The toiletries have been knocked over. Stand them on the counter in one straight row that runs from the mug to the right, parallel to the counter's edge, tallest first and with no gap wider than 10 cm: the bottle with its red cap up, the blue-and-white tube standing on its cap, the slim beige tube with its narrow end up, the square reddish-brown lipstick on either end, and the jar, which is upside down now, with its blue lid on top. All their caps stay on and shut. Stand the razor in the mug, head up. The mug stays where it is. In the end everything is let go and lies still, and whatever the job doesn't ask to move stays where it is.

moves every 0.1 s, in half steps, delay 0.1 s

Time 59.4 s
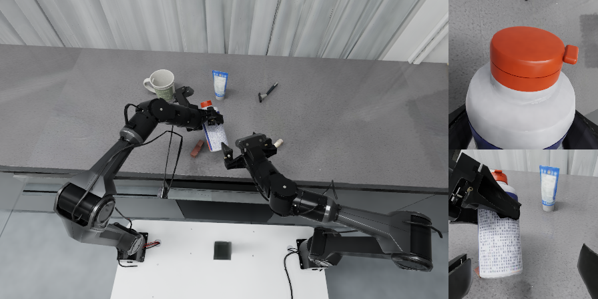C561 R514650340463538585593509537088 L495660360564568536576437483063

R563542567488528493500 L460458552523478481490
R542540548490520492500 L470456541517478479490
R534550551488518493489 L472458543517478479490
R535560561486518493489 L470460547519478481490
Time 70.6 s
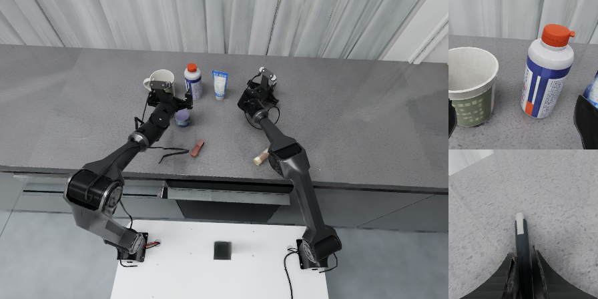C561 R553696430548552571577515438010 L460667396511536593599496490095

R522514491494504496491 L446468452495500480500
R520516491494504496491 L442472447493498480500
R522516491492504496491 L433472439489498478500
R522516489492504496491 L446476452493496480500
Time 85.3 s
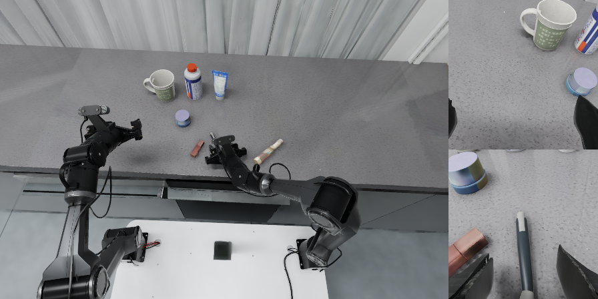C561 R499692358464551578593514534051 L427655353499560580599492507095

R569456511485504533500
R575472529476506535500
R555492522479502523500
R551500512473504521500
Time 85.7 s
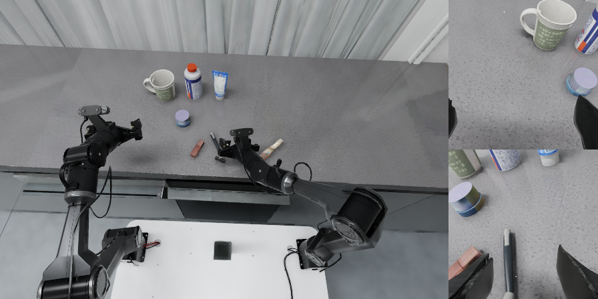C561 R509684361457549576590532530051 L427655353499560580599492507095

R554504510467506521500
R558498507459508528500
R552486508459508532500
R550478506457512534505
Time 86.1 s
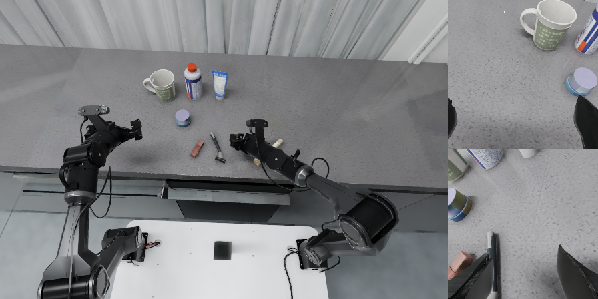C561 R517684363453556568586547521051 L427655353499560580599492507095

R552478504457516530505
R558486499455522524500
R560492495455526518500
R556496490454528510500
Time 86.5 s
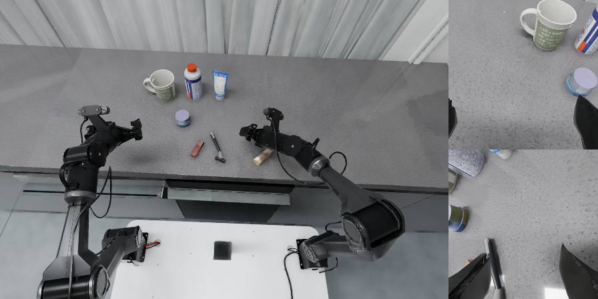C561 R526680364450564559580561501055 L427655353499560580599492507095

R551496484454530506500
R547496480454532502500
R545498478456534498500
R541504476458536496500
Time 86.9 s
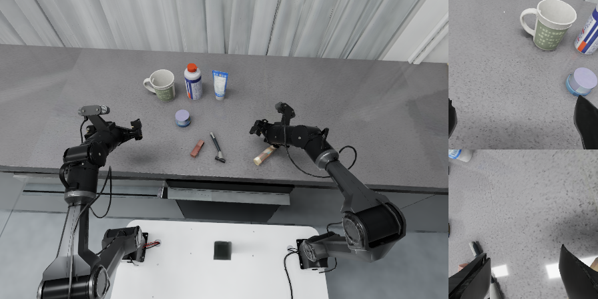C561 R535679362459577549578557475055 L427655353499560580599492507095

R541512474458536494500
R537522474460536494500
R531528475462532494500
R523530477468526493500
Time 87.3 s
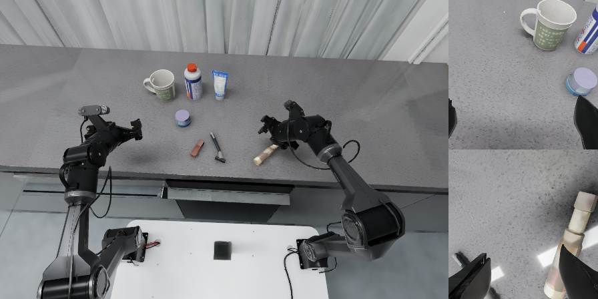C561 R542678359473587541574546451055 L427655353499560580599492507095

R515528477472520495500
R511526479474518497500
R509526480476516497500
R507524482480512497500
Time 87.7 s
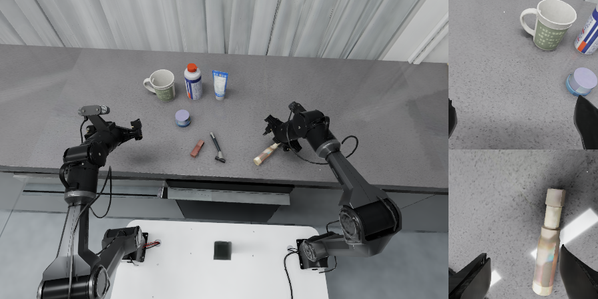C561 R546680357480592533569537438055 L427655353499560580599492507095

R507524482480512497500
R509524482478512497500
R507522482480512497500
R505522482482510499500
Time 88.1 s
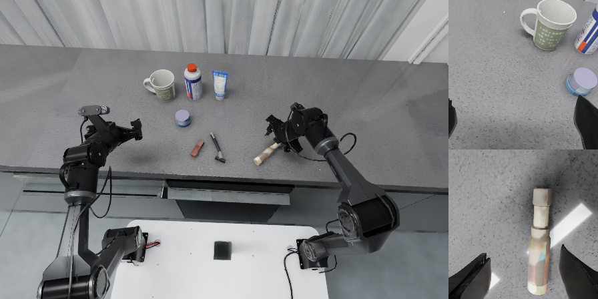C561 R548680356485594529566532432055 L427655353499560580599492507095

R501522484484506499500
R499520486486504501500
R499520486488502501500
R497520486488502501500
